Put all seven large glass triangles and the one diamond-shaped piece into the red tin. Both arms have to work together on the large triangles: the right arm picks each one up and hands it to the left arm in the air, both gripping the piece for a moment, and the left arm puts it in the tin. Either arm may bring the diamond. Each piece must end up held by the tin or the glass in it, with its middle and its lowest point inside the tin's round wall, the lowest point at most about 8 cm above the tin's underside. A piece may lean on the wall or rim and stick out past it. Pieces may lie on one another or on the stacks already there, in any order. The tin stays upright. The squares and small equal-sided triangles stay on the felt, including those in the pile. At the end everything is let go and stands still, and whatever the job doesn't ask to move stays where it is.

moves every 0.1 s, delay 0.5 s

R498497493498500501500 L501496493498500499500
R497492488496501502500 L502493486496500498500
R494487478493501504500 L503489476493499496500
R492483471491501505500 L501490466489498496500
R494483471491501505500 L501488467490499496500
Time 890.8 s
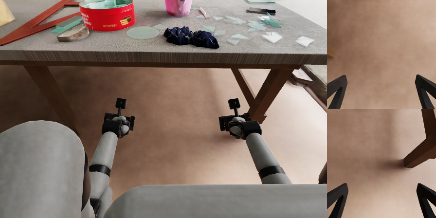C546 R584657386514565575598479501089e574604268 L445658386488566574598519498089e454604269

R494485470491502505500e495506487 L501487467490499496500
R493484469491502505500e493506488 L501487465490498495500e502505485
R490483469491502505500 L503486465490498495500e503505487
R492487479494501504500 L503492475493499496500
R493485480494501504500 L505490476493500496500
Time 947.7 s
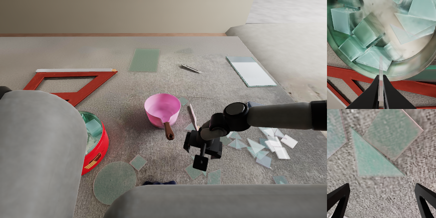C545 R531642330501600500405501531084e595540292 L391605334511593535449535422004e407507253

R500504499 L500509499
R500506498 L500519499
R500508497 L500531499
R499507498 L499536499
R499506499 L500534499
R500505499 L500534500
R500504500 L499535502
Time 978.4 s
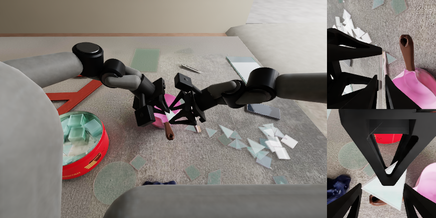C545 R500591337419558500500500600053e602526284 L499589339559581501419559500008e413529281

L500502500500499500505
L501502499
L501502500
L501502500
R500499500500500500517 L501502500
R500499500500500501517 L501502500
R500499500500500500511
hold
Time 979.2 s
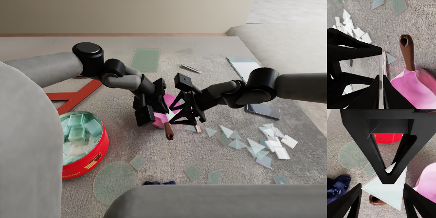C545 R500591337419558500500500600053e602526284 L499589339558581501419558500004e413529281

R502501501
R502501501
R502501501
R506499501
R509496501 L499500500
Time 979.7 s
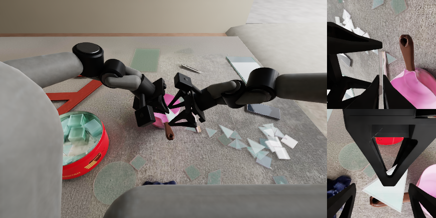C545 R499591336418558500499499600068e602526284 L499590339559581501419559500004e413529281

R519494502499501499500 L492502499
R526491504499502498500 L486504499
R532499508498505493500 L473506499499498501500
R533506511497506490500 L465506499499495501500
R525508508496505492500 L468504501499495502500
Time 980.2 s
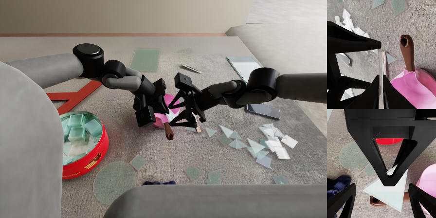C545 R500591336419558500499500600068e602525284 L499590339559581501419559499004e412529280

R525512510496506492500 L468503499498494502500
R529517511496507490500 L467502499498493501500
R532520512495508488500 L459504498498491501500
R521513507496505492500 L474502499499494500500
R519512507497504493500 L473502499498494501500
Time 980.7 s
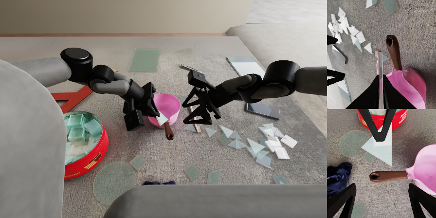C545 R512590338424565501504503600068e605520279 L489593338558581503419558495004e410528276

R522515508496505491500 L469502499498493501500
R529520510495507488500 L459503498498491501500
R519513506497504492500 L472502498498494501500
R517512506497504493500e500505504 L473503497498494501500
R523516509496506491500e499506506 L469503497498493501500
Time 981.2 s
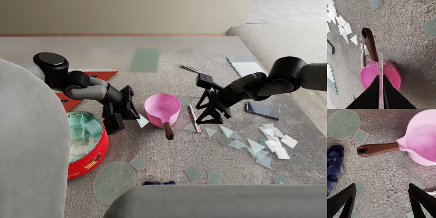C545 R523597343434575504515507599068e604519279 L475595337557582507420557484004e407523268

R529519512495507489500 L460503496497491501500
R519514506496504492500 L472502497497494501500
R517512506497504493500 L474502497498494501500
R522516507496505491500 L470502497498493500500
R530520510495507488500 L461503496497490501500
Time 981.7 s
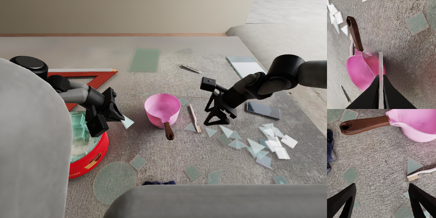C545 R533604346446584505525510596068e603519280 L461596337555582512422556473004e406519264

R519513506497504492500 L473502497497493501500
R516513505497504493500 L476501497498494500500
R522517506496506491500 L470503496498493499500
R529520508495507489500 L461504496497491500500
R518514505496504493500 L474502497498494501500
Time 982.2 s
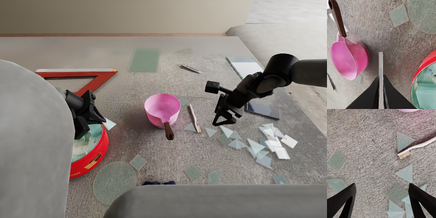C545 R545611351460592504536511593068e602521284 L446599336552584516425554461004e406516260

R516514504496504493500 L476499499499494500500
R522518505496505490500 L470499500498492500500
R528522506495507489500 L460502498497490501500
R517515503496505493500 L475500498498494501500
R512516502497503495500 L477501498498495500500
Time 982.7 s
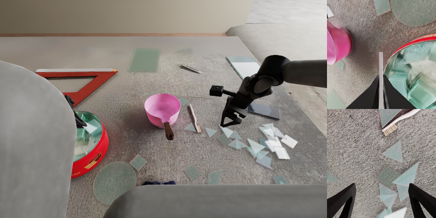C545 R555618354474597502545511588068e599524288 L430601334549585519431551449004e406515258

R513519504497503494500 L471500499498493500500
R518524503496505493500 L462503498498491501500
R511517501497503495500 L478501498499494500500
R504514501498502498500 L481500499499495500500
R502515501e498514503 L482499501499495499500
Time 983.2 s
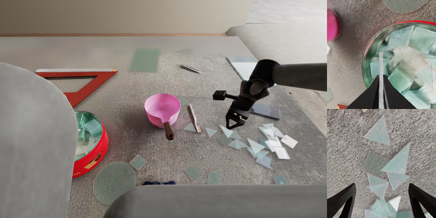C545 R564625357487599498554509584068e595528293 L417603334545586522437549439004e406515257

R504515501e499514502 L479500500499495500500
R503515497498501499500 L485500500499496499500
R503512498 L490500500
R502508500 L491499500499498500500
R502507500 L493499500
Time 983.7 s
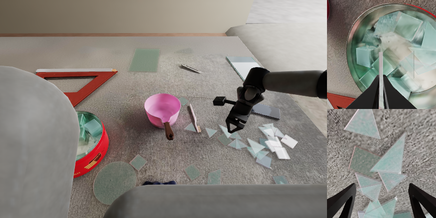C545 R569634358494600495557508582068e592533296 L403604333541588525444546431004e405517258

R502507501 L493499500499498500500
R500507501 L494499501
R500506501 L494499500500498499500
R501505502 L494499500
R502503503 L497499500
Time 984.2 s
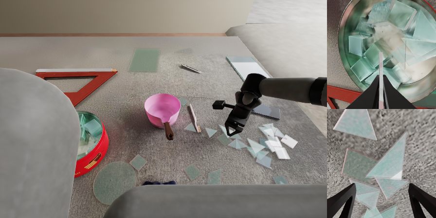C545 R570639358495600493558508581068e591538297 L396605332540588526449545427004e405519260

R502501502 L501497502
R501500502 L502497502
R501500502 L501497502
R501500502 L502497502
R501500502 L501497501
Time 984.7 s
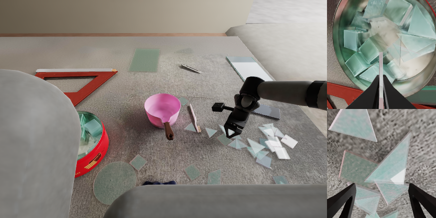C545 R570642357495600493558509581068e590539297 L392606332538588527451544425004e405520260

R501500502 L501497501
R501500502 L501497501
L501497501
L501497501
L501497501
L501497501
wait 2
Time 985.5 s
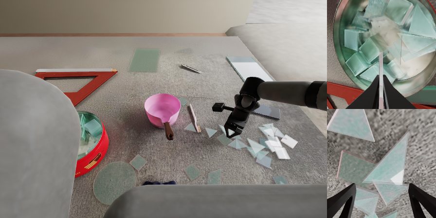C545 R570642358495600493558509581068e590540297 L392606332539588527451544425004e405520261

R499502500 L500507500
R499505501500499499500 L500514500
R498507500 L499528500
R497508499 L499536501
R498506499 L500532500
R500504500 L501531500
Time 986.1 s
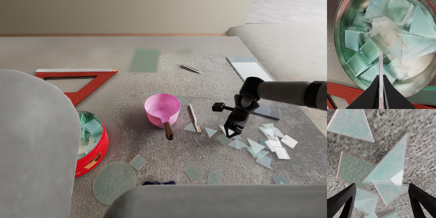C545 R570642358495600493558508581068e590540297 L393606332539588527451545425004e405521261

R500502500 L498531502
R500501500 L499528501
L502523499
R500500500500500500495 L500513501
R500500500500500500495 L498507502
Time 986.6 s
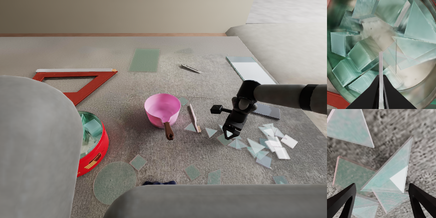C545 R569645358496600493558508581068e589542298 L393618332540588526451545426004e404528264

R500499500500500500490 L497503500500499501524
R500499500500500500490 L496500498500499501524
R500499500500500500490 L494496494500499501516
R500499500500500500490 L491492491
R500496500500500500495 L491480490
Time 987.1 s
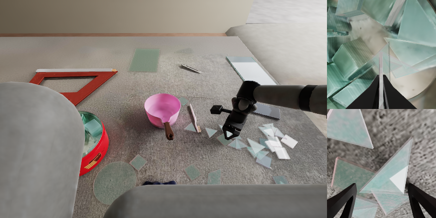C545 R569646358496600493558508581065e588542298 L393629332540588526451545425004e404536266

R500493500500500500495 L494470492
R498483498501499502495 L501458497500501501500
R494474497501498503505 L506449501501503501500
R491463496503496507500 L522454503502507500500
R485459493504494510500 L534463504502509500500
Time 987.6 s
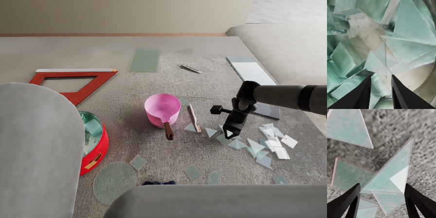C545 R569646358496600493558508581056e589542298 L391627330539588527451545425026e404533265

R484462491504494510500 L538475504502509500500
R486468491503495509500 L533481506502508500500
R485471490503495510500 L529485504502507501500
R490481491501496507500 L519490503501505501500
R489483491501496506500 L520489503501505500500
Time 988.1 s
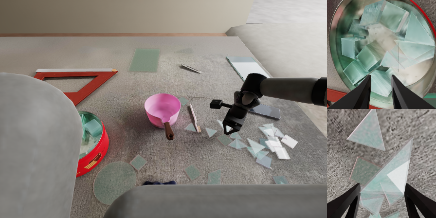C545 R564636358488599496553509584056e593536295 L397608329542587525447546429026e404520259

R482482489502495508500 L526488503501506500500
R475477488503494510500 L536484505502508499500
R485484492502496507500 L521490504502505500500
R485487492502497506500 L520490504502505500500
R477486490502496508500 L527489504502506500500
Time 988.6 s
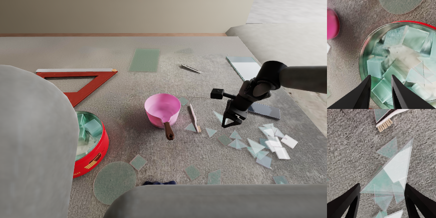C545 R556622356474596502544510589056e599527288 L414600331546586521438549438026e406514256

R469484488503494510500e507501492 L534485505502508500500
R481489491502496507500e506502493 L523490505501505500500
R482490491502496507500 L523490505501505500500
R478490488503496508500 L529488505502506500500
R470486487504494510500 L536484506503508499500
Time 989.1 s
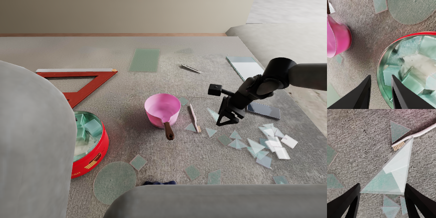C545 R546614352460592503535512593056e602524284 L427595332550585518432551447026e406512256

R479491490501496507500 L524490504502505499500
R481491491501497506500 L523490505501505500500
R475488489502495508500 L529488506502507500500
R468484487503494511500 L537484507503509499500
R480490491502496507500 L524488506502505500500
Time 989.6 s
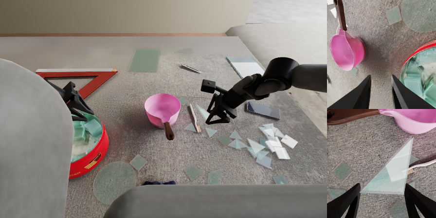C545 R533607348447585505524509597056e604524282 L441589334552584514427553457026e407511256

R480489491502497507500 L524488506502505500500
R475487490503496508500 L529487506502507500500
R468484488503494510500 L537484507503508499500
R479489492502496507500 L525488506502505499500e499509509
R479489492502496507500 L524488505502505499500e499510510
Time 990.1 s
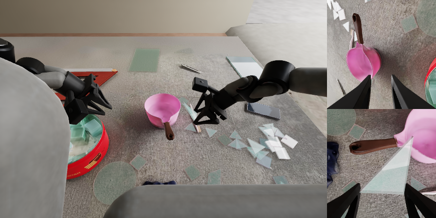C545 R521602344436576504515508599056e604525281 L455584336555583509423555467026e407513259

R477488491503495508500 L529491503501506499500
R473486489503495508500 L535492502500508499500
R480490491502496506500 L526491503501506499500
R487493494501497504500e501508501 L521494504501504500500
R491495496501498502500e501508501 L517498504501503501500
